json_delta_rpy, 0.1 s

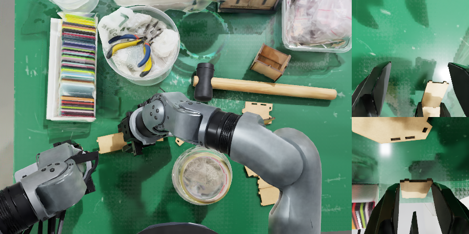R 237 112 38, -16 52 -84, -98 -20 6, 32. L 185 186 54, 3 9 -100, 94 33 6, 63. Camera 162 12 742, 16 0 -99, -2 -100 0

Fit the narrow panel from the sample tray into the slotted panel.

{"right": {"position": {"x": 4.2, "y": -5.5, "z": 8.3}, "rotation": {"roll": 1.8, "pitch": 2.1, "yaw": -2.1}, "grip": 0.21}, "left": {"grip": 0.78}}
